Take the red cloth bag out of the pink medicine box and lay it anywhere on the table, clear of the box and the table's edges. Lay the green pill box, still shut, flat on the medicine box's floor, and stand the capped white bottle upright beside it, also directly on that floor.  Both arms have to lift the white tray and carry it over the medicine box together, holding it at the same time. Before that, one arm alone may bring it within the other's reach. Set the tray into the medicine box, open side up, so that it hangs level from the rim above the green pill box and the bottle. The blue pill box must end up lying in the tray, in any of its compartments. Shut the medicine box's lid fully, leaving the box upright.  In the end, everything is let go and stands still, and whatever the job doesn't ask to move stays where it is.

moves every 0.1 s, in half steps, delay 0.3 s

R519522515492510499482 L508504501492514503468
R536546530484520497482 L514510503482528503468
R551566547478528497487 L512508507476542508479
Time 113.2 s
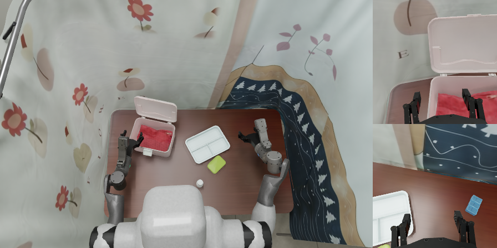C567 R582791365480561577596498526072e580779244 L442789363512527596599500488073e428780221

R560580556474534498500 L517510509473550512500
R564584562472536500500 L513510511473550518500
R560582564472536504500 L517510511475550520500
R560580562472536506500 L519512509477552521500
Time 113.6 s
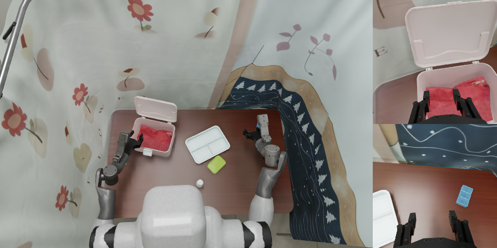C567 R592801371494571570599498510055e578779252 L446792362534541585593499464041e418778228

R558578560472534508500 L517512509477552523500
R545564553479530509500 L517514509478552525500
R537550546483524509500 L517514511482552527500
R522536533488516507500 L517514513486552529500
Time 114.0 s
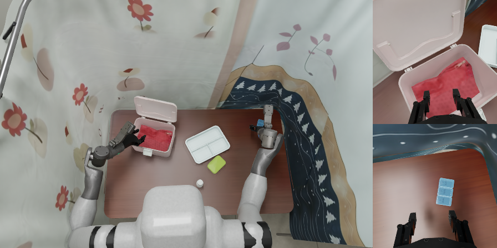C567 R606819383511584553599498484055e572775273 L451796363555561558573499432041e399768248

R515522523492512504500 L517512513486552531500
R509510511496506502500 L519510513490552533500
R502502506 L523510513494554532500e525434603
L525512508496552532500e532434592
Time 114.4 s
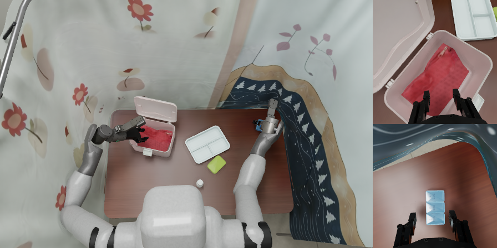C567 R614829390514590541595499469055e569766291 L455800363557578526542499409041e392755271

L517512511498552534500
L519510509500546528500
L513508509502538526500
Re488498507 L506506506503526520500
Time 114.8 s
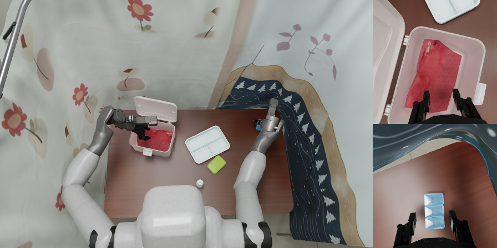C567 R614830391514591540595500467055e569764294 L461803365541591500500500400041e398742292

Re486496507 L504504504503518512500
R490500503 L500504500500508506500
Le502484506
Le498488504
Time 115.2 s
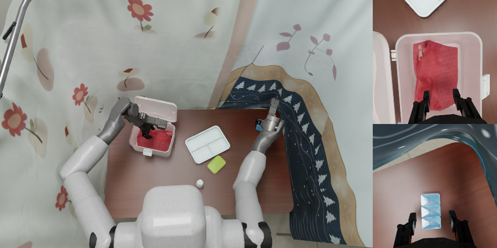C567 R615830391515591540594499467055e568764294 L463804366529596495480500402041e403733301

L496500502
hold
hold
hold
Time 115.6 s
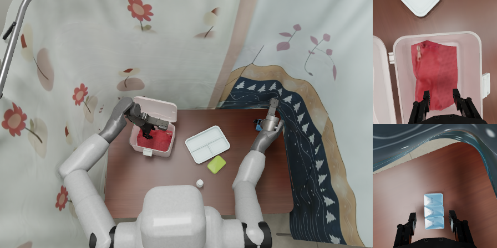C567 R614830391514591540595500467055e568764295 L463805366527596494478500402041e404731302

hold
R502502504
R506506508
R506508504500502502500
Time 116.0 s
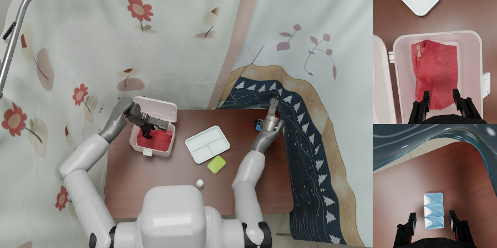C567 R614830391514591540594500467055e567764295 L463805366527596494478500402041e404730302

R506508502
R506510502
R504508502
R504510500
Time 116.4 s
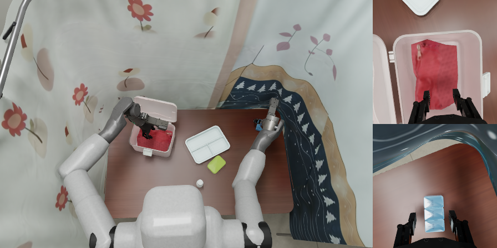C567 R615831392514591540594500467055e568763296 L463805366527596494478500402041e404730302

R502512500
R502510498
R502510498e492496506
R504512498e492494506
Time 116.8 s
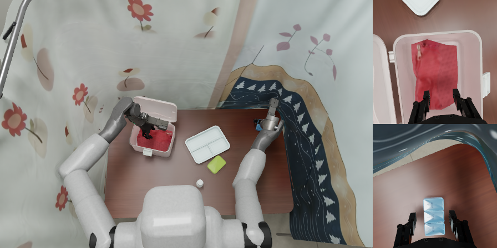C567 R615833393514591540594501467055e568762297 L463805366527596494478500402041e404730302

R494512500
R496512498
R498514498
R498512498
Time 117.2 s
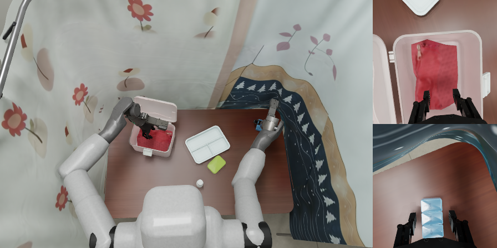C567 R616835393514590540594500467055e567761297 L463805366527596494478500402041e404730302

R498506500498500500471
R500502500500502500471
R502500500500502500481
R502502498500500500490
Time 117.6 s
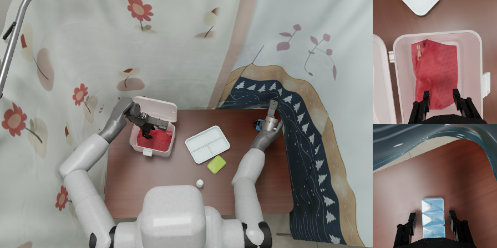C567 R615837392514591540594500467050e567761298 L463805366527596494478500402041e404730302

R500502498500500500490
R502502498500500500490
hold
hold
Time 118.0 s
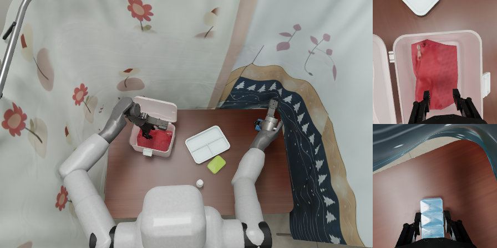C567 R615837393514591540594501466037e567761298 L463805366527596494478500402041e404731302

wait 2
R494466498500494500490 L500534500
R486432497500490500490 L500570500
R459438493502468496490 L500604494
R431462484502448496490 L500616494e526532504
R424486469498440494490 L499602492e526524506
R426486471498440494490 L498584494
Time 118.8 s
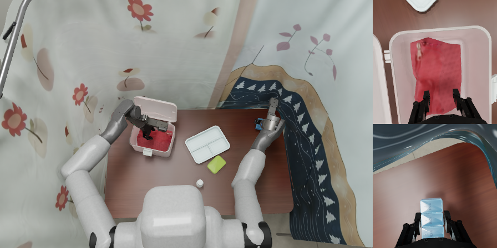C567 R612829392509591541596502473037e568763295 L462813367527596495479501402041e406734302

R424486471498438496490e540512463 L502560496
R422486473500438496490e534504472 L502546494
R418484477502440498490 L500524494
R420484475500440498490 L500512494
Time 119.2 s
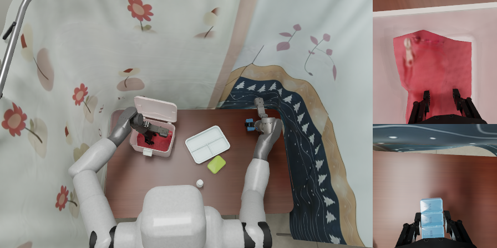C567 R595824387492591542599502515037e577769284 L462831367527596495479501402041e410739303

R418488475500440498490 L502504496
R418490477502440498490e540478503 L502504496e500488506
R417496479502440498490e539474510 L502504496e500486506
R427502479502440494490 L500504496
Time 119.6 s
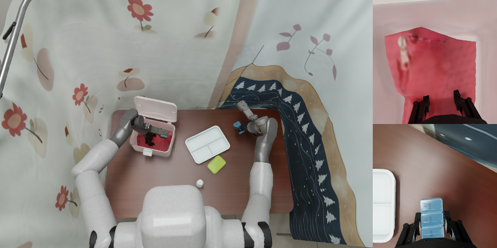C567 R578821382475591534583501556037e583768281 L462835367527596495479500402041e412741303

R418508477500440498490 L500504498
R418508477500442500490
R422510477500440498490
R423510479500440498490
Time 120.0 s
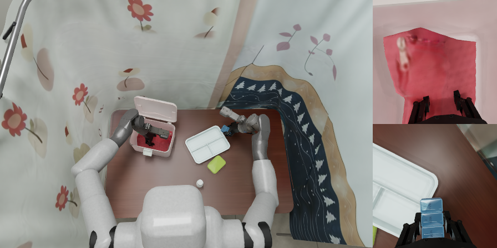C567 R560821377463590522550500586037e588764283 L462835366527596494478500402041e412739304

R423510481500442498490
R423510481500442498490 Le498484506
R431508482502450498490 Le498482506
R443504488502458498490
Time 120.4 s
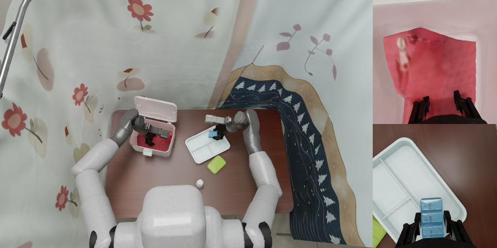C567 R542824371457590502504500600037e588757292 L462835366527596494478500402041e412739304

R459502491500470498490e478470535
R474500498500480498490
R490500503502490498490 L500502498500500500460
R494498500 L500502498500498500460
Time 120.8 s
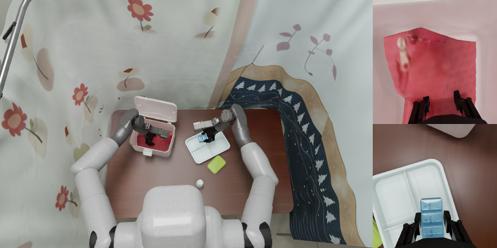C567 R530826367458590490476500597037e584752300 L462836366527596494478500402041e412738304

L500502496500498500472
L498502496500500500492
L498500500500500500493
L498500502500500500493
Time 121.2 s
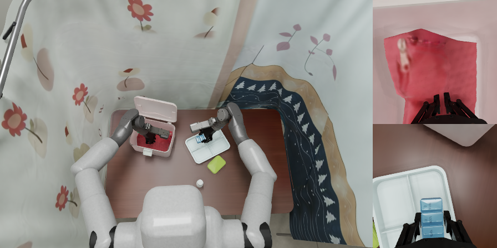C567 R528826367459591487470500595037e582750302 L463836366527596495479500402008e412738304

L500500502500500500493
hold
hold
hold
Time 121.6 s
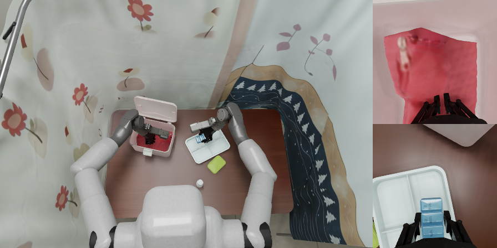C567 R528826367460591487470500595037e582750302 L462836366527596494479500402008e412737304

hold
R502520502500502500490 L500460498
R504538504498504500490 L500422498
R502542498 L500382498
R500536496 L502360496
R498530498e495492508 L502350494
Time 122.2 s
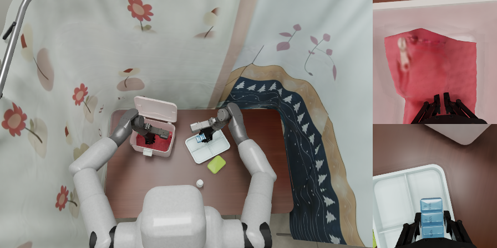C567 R529829368460591488471500596037e581750303 L462830365526596493479499402008e409733304

R498526498e497488510 L501350490
R504512500 L493374452504496506493
L485398419507494514493e443420457
L481434383505496520493e443426448
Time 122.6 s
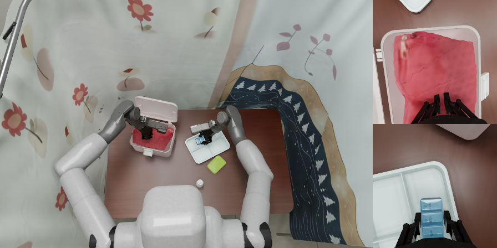C567 R528835368459590488472500596037e578750303 L462806363526596493479499402008e401723301

L472458370506494526493
L469476362503492522493
Re506486508 L469480362503490516493
Re506484508 L462512372502488504493
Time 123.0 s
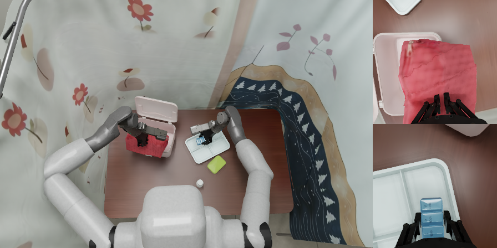C567 R529836368460591487471500596037e578749304 L458788345515599497485500401008e391710293

R510502503 L459540382502486496493e441514397
L461590418497486488493e456530409
L471620458497490482493
R496500498 L474640474495490480493
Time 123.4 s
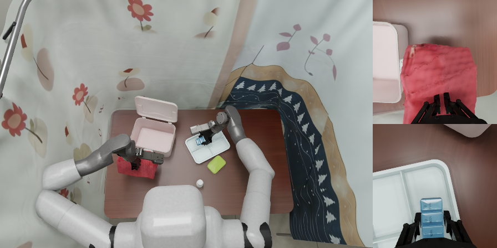C567 R529836368460591488471500596037e579748305 L450790316508600501495501400008e380710277

L475642482495490480493
Re506484508 L479624485495492486493
Re506482508 L481606487496494492493
R508502501 L493574490
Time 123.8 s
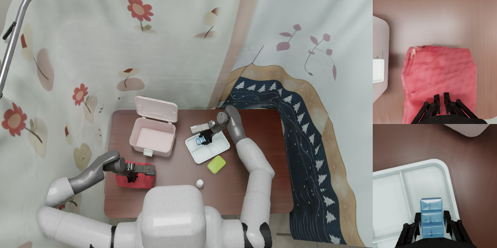C567 R529836368459591487471500596037e579747305 L445815312522597502501502400008e375716266

L496552492e507526510
R498500500500502502514 L502524496498500498533e502518502
R500500500500500502509 L502506500500500498533
R502500500500500500506 L502498502500500500526
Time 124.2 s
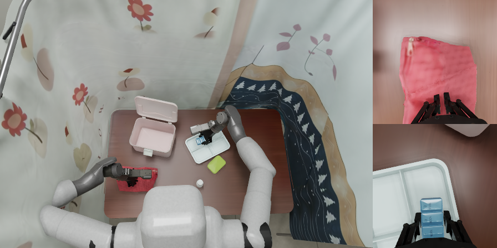C567 R529836368460591488471500596037e579746306 L443832311525597501503500400008e376721267

L500498502500500500507
hold
hold
hold
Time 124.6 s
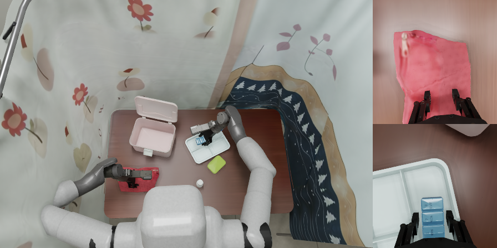C567 R529836368459591487471500596046e579745306 L443833310526597501503500400039e376723267

hold
hold
hold
hold
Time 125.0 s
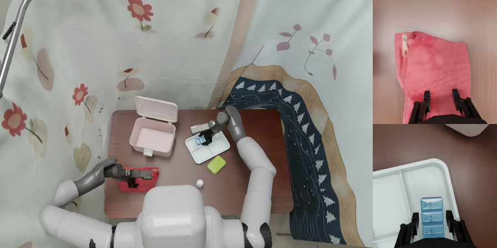C567 R529836368459591488471500596046e581744306 L443832310526597501503500400039e376722267

R506464502 L500464500
R512430505 L502428500
R546410525 L547418515504492498500
R573408538 L592428524504482494500
R581420541 L626448526503480492533
R571434538e517452513 L634466528503478492533
R550454525e509458511 L640478521501478492521
